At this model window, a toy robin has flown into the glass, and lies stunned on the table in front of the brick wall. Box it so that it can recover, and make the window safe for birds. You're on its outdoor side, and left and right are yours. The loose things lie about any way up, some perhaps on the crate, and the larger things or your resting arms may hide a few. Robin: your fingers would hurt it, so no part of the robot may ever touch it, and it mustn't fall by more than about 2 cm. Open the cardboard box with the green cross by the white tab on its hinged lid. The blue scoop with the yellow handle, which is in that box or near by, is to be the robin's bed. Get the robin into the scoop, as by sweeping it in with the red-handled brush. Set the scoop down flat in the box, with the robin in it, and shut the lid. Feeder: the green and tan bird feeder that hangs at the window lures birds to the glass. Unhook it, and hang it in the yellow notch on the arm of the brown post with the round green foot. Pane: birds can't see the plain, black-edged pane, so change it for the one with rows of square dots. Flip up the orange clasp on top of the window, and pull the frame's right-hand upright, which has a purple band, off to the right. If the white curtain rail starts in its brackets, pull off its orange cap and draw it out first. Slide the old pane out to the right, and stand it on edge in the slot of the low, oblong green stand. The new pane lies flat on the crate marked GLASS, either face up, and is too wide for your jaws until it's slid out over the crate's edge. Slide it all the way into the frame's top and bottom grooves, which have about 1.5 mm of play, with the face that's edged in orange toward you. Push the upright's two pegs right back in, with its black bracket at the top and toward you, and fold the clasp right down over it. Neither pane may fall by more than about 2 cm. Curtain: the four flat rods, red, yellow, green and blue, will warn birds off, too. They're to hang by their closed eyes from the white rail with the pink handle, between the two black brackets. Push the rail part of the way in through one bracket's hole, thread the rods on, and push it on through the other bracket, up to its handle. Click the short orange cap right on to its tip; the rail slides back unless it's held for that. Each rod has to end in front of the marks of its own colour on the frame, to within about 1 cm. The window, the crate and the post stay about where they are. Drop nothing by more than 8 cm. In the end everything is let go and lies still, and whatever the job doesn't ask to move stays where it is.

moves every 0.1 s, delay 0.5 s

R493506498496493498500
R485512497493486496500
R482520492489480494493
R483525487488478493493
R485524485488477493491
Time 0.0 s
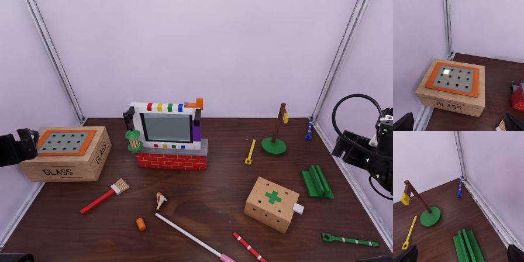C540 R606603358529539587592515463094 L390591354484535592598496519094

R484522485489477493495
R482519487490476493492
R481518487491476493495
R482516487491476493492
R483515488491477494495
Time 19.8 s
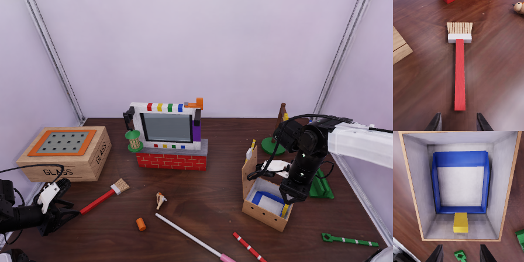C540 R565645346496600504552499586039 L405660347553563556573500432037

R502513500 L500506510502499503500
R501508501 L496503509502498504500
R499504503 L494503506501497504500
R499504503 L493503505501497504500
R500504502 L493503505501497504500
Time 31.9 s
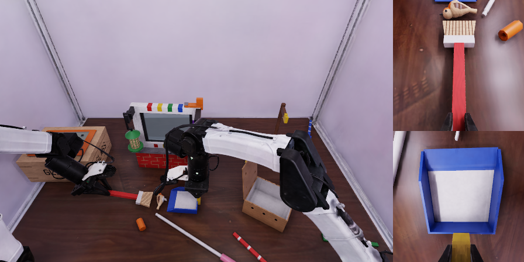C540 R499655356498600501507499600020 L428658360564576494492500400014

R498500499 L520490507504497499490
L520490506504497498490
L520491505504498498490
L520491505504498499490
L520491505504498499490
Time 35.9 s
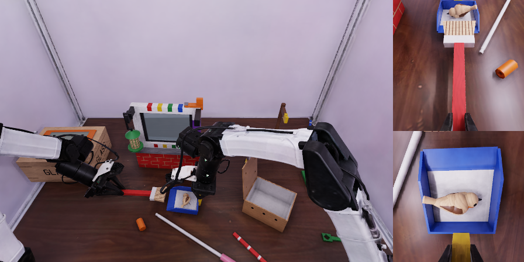C540 R501654354483598503506498600020 L440655358579561493492498400014

hold
hold
R502487500500505498490 L494500507503492502490
R504473500501508497490 L489500514505484503490
R510471487500510496490 L481501507505478504490
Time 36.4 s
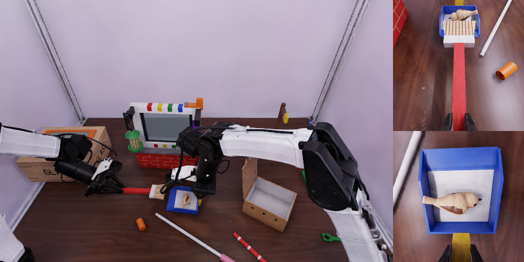C540 R501654354483598503506498600020 L440654359580560493492499400014

R514473474500510494490 L476500501505475504490
R518483470499509494490 L478500500504479505490
R523485464499504493490 L478503498503480505490
R528487464498502493490 L478506496502480505490
R531488469499501493490 L477508492501481505490
R534484471500500494490 L477507492502481505490
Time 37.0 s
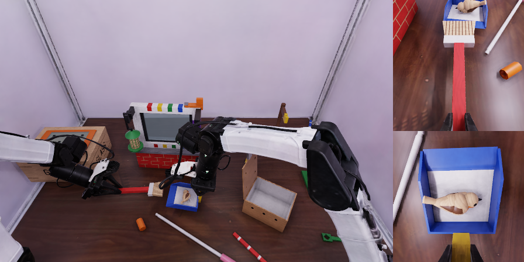C540 R502648354483598504512498599020 L436654358580560505507500400014

R537483472500499495490 L478506493503482505490
R535485476500498495490 L480507493503484504490
R539487480500499494490 L482506500506486504490
R542488483500499494490 L483505508510488505490
R543492485499499493490 L485504511511490505490
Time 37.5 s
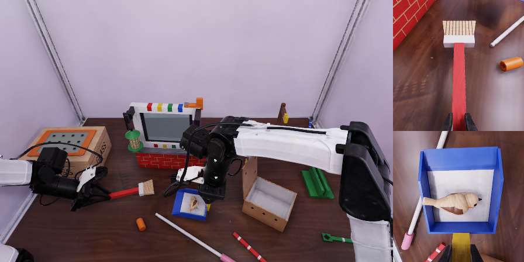C540 R508642342486599502513499599020 L430655354576561520526499403014

R546492485499500493490 L489512507507493505490
R547491485499501494490 L493520501502495504490
R545495487499502494490 L496525497499497503490
R547495488499503494490 L497526493496497502490
R548496488499503493490 L498523493496498502490
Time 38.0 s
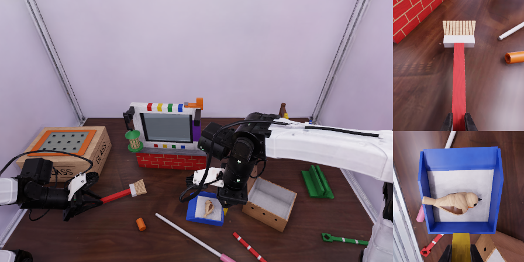C540 R521633333486599502511499599020 L424656351572561535541503409014

R546498489498503493490 L498518494497498502490
R548498492498504493490 L497513497498498502490
R550498494498506494490 L497508500
R545501496498505493490 L497505502502498503490
R542502506500509496490 L497504502502499503490
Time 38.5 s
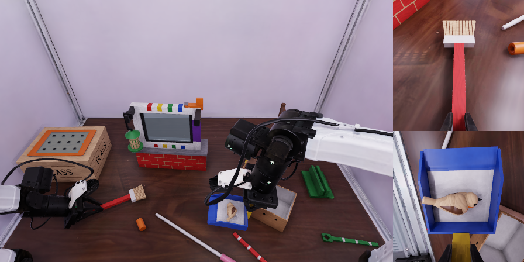C540 R535627328486599503513499599020 L424663348571562533542500409014

R537502518502512498490 L497504502502498503490
R529505518502511498490 L497504502502498503490
R523509525502511499490 L497504501501499503490
R517514531502511499490 L497503501
R515516535502512499490 L498501502
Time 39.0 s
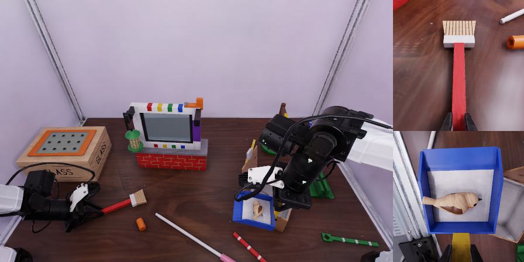C540 R550623326486599506521498598020 L424665347572562531542497409014

R515524537500513498490 L499501501
R512532535497512497490 L499500501
R508530526496509497490
R506527519495507497490 L499500500500499500517
R504522513495505498490 L500500500500500500517
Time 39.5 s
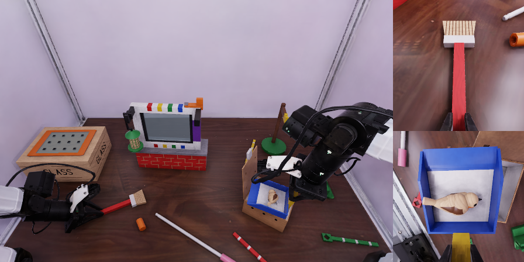C540 R561624336485598512540495592020 L424666347570563532543498410014

R504518508495503498490 L500500500500500500516
R503516505495502498490
R500513501496501498490
R499511500497500499490
R500511500497500498490 L499493490498504498500
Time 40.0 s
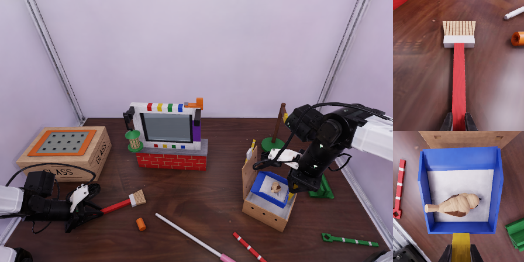C540 R565631344488599511550496586020 L423666347570564533543499410029

R500510500497500498490 L498488482497507497500
R500508500497500498490 L498484477496508496500
R500506500 L496482483498507496500
R500503499 L496483488499504496500
L494484493500502497500
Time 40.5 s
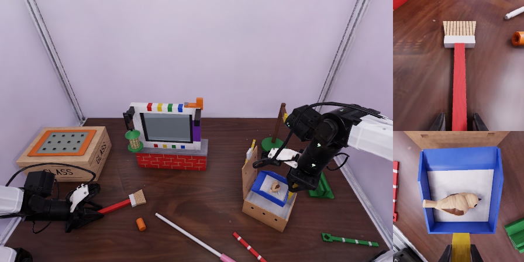C540 R566633345489599510552497585020 L423666347570564533543499410030

L495485495501501497500
L497487497502501497500
L498489499502501497500
L498490501502500497500
L496490503502499497500
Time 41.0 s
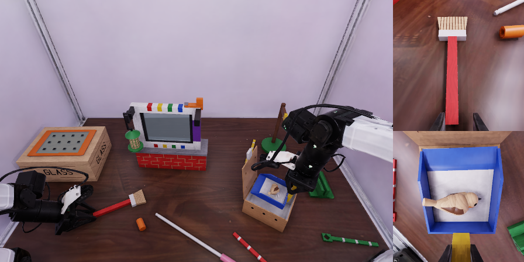C540 R566635345490599508552499585020 L419663343570566529541497409030

L495489505503498497500
L497490505503499497500
L500490503503501497500
L503491502502502497500
L503491502502502497500
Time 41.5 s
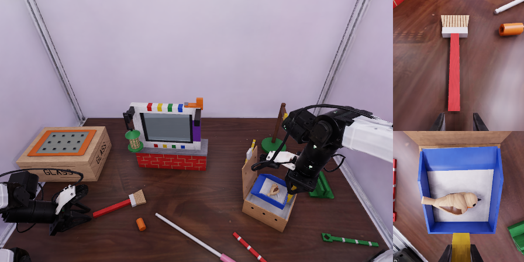C540 R566635345490599508552499585020 L416662343568566532543498410030

L503491503502501497500
L503491502502501497500
L503492502502501497500
L503495501501501497500
L502497500
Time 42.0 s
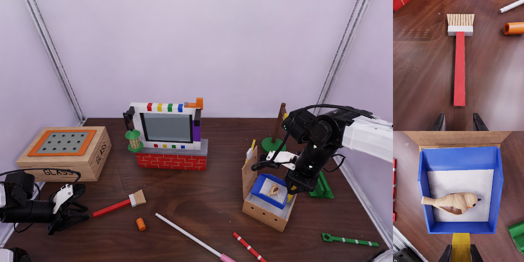C540 R566635345490599508552499585020 L415661343567566533545499411030

hold
hold
hold
hold
hold
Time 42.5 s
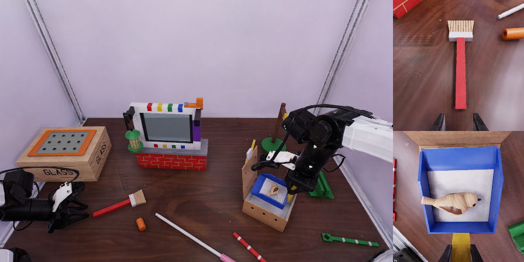C540 R566635345490599508552499585020 L415659344569564534544500410030

hold
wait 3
R500503500500501500490
R500506500
R500506500
R500503501
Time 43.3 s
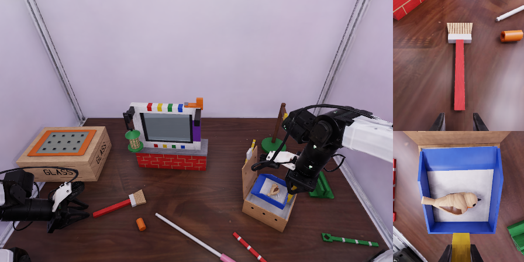C540 R566635345491599508552498585020 L416659344570563533544499410030

R499500503
R498500504
R498500504
R498500504
R497506507503501502490
R495512509504501503490
R496517508503501502490
R495518507503500502490
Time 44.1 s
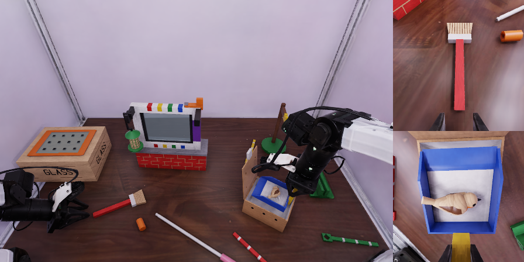C540 R566636345491599506553499585020 L416659344570563533544499410030

R496518506502500502490
R496520505
R496521504
R495521503501499500490
R496521501499499499490
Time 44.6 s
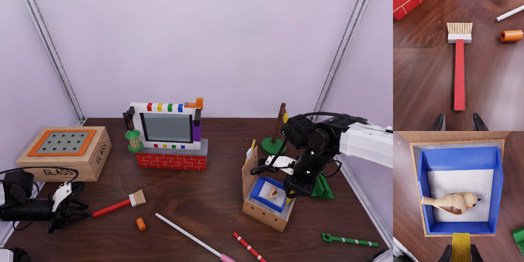C540 R566640346490599508553498585020 L416659344570563533544499410030

R497519499498499498490
R497517498497499497490
R497512498498499497490
R499511499497500496490
R500511500496500496490
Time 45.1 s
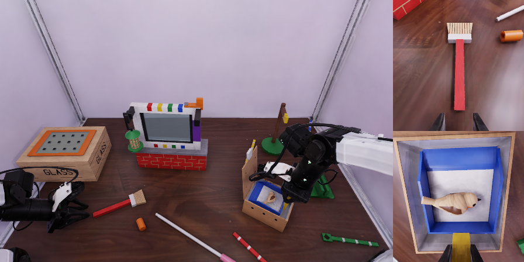C540 R566648346490599510554497584020 L416659344570563533544499410030

R501512500496501495490
R499512501496500495490
R497510503496500496490
R496506503497499497490
R496503504
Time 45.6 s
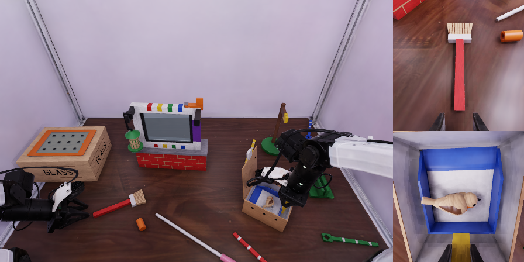C540 R565651346492599508553497585020 L416659344570563533544499410030

R496500505
R496500504
R496500505
R496500505
R496500504
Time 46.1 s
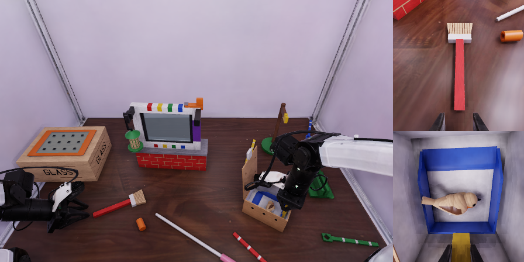C540 R566655345497600503554500584020 L416659344570563533544499410030

R497500504
R498500502
R498500502
R498500502
R498500502
R498499502
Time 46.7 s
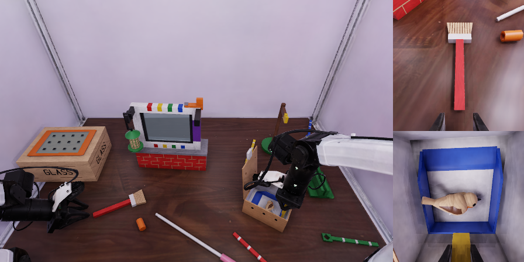C540 R565655345498600502553500585020 L416659344570563533544499410030

R499498501
R499498501501500500515
R500498501501500501515
R500498501501500501514
R501498500
R502498498
R502498498
R504485493497501499500
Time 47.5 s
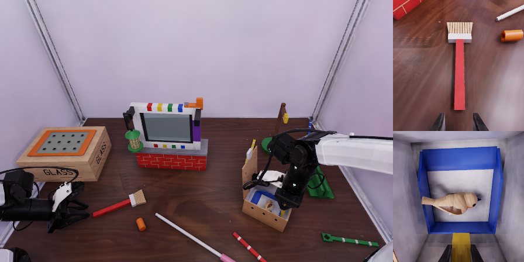C540 R565655346498600503553499585033 L416659344570563533544499410030

R506471487495501498500
R500458489496501502500
R495452490498502506500
R490449491501502511500
R485447490503503515500
R480443494506502519506
R475440497508501521506
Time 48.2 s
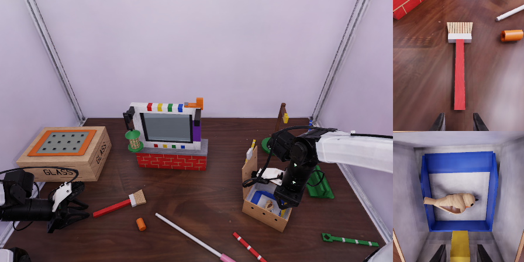C540 R564650347497600503553499585033 L416659344570563533544499410030

R470441505510500523507
R466443511511498523500
R464446516511497523500
R461446523513496523500
R465455523511497520500
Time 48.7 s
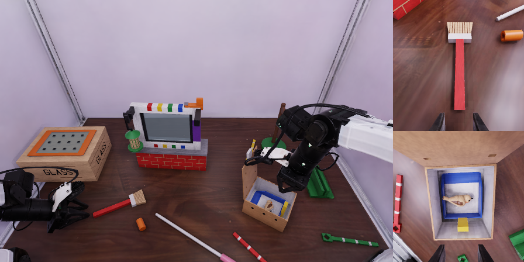C540 R559629348481597515555498584039 L416659344570563533544499410030

R470466521508497515500
R479483515503498510500
R485492511500499506500
R489495506500499505500
R491494505501499504500
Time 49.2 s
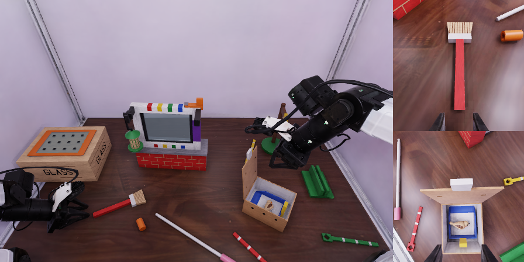C540 R550611354461588528554497584042 L416659344570563533544499410030

R492494503501499504500
R492494503501499504500
R492493503501499504500
R492494503501499504500
R493494502501499504500
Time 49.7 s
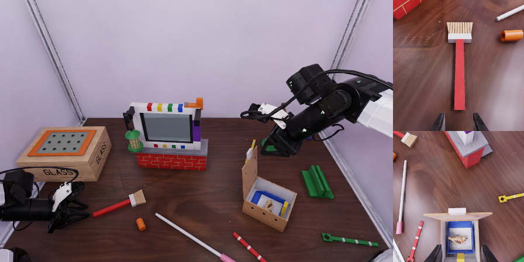C540 R545607359456584531554498584042 L416659344570563533544499410030

R495497501501499503500
R496498500
R498499500
hold
hold
hold
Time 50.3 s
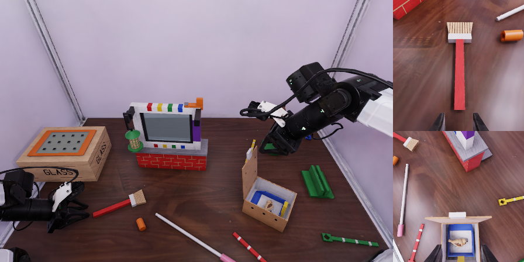C540 R544606360453583531554498584042 L416659344570563533544499410030

hold
R497512506500501499500
R493520511501502499500
R492525513501503499500
R493532510499503497500
R496531507498502496500
R498527505499502496500
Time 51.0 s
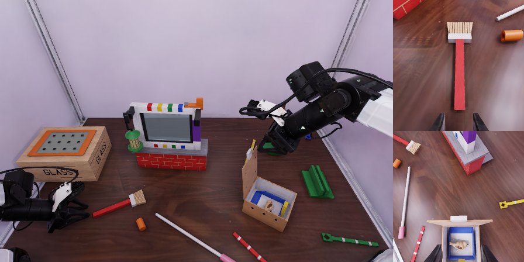C540 R543605360452582532553498585042 L416659344570563533544499410030

R500524503499502496500
R500519504499502496500
R499516505500502497500
R498515506
R498514505500501498500
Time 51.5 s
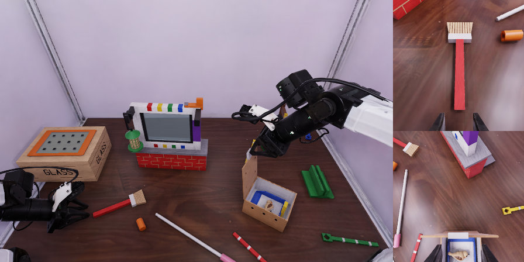C540 R539611363451581532553499585042 L416659344570563533544499410030

R498516503499500498500
R500516502498501497500
R501516500498501497500
R502515498497501497500
R504513498498501497500
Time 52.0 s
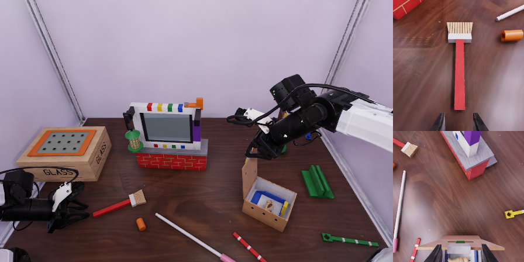C540 R537614364451581532553499585042 L416659344570563533544499410030

R505513498498501497500
R505513498498501497500
R505513499498501497500
R505511499498501497500
R503507500
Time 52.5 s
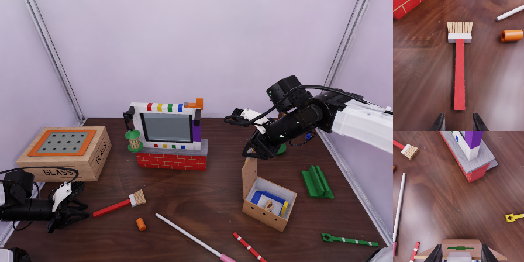C540 R535614365450580532552499585042 L416659344570563533544499410030

R503504501500501498495
R502503501500501499495
R502501501500500499495
R501500500500500500495
R500499501500500500495
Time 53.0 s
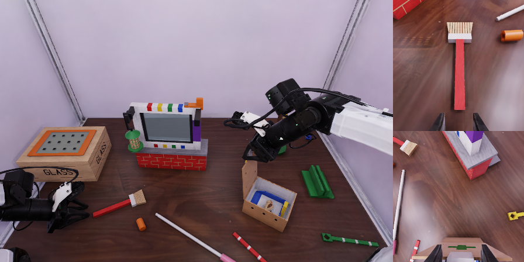C540 R535617364451582531553500585042 L416659344570563533544499410030

R500499500500500500495
R500499500500500500495
R500499500500500500495
R500499500500500500495
R500499500500500500495
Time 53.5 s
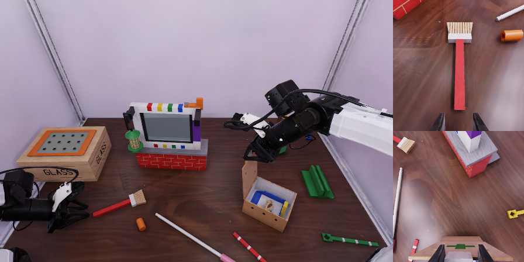C540 R536618364452582531553499585033 L416659344570563533544499410030

R500499500500500500495
R500499500500500500495
R500499500500500500495
R500499500500500500495
R500499500500500500495
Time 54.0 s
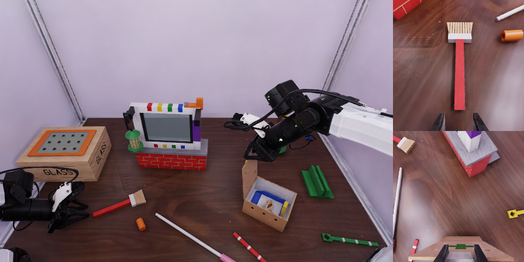C540 R536618364452582531553499585026 L416659344570563533544499410030

R500499500500500500509
hold
hold
hold
R512498491499498499500
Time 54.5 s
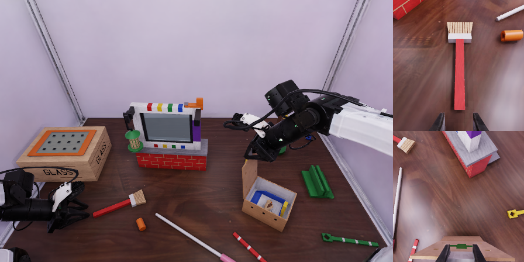C540 R536618364452582531553499585024 L416659344570563533544499410030

R524497481497497498500
R527496477497496497500
R534498471497496497500
R536500469497496497500
R537507468497496497500
R538510469497496497500
R536515470498495497500
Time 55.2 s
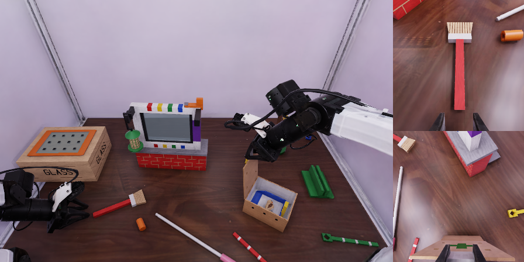C540 R539617363453583530553499585024 L416659344570563533544499410030

R534517471498495497500
R532523473498495496500
R532529475498496494500
R531537477498496493500
R532544479497496492500
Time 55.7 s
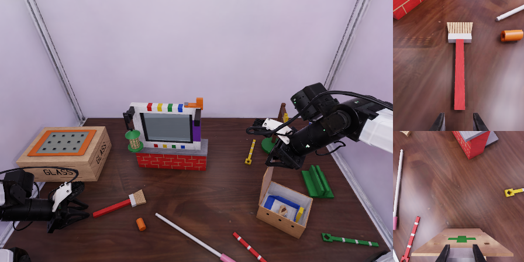C540 R550617356454584529553499585024 L416659344570563533544499410030

R533553480495497490500
R534562481493498487500
R534570482491499485500
R531569484489500482500
R531565484488501480500
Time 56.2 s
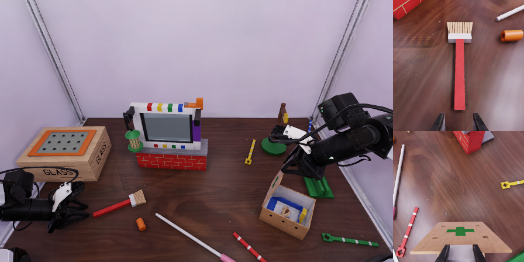C540 R559618350449579536552495585025 L416659344570563533544499410030

R527554487491501483500
R521543490495501488500
R520544490496501490500
R518549490494501489500
R517550490493501489500
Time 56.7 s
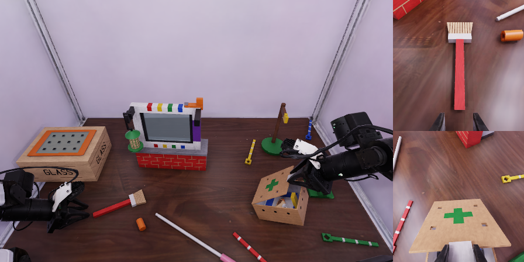C540 R565628348450579535552495586025 L416659344570563533544499410030

R500500500500500500500
R500500500
R501499499
hold
R502501499
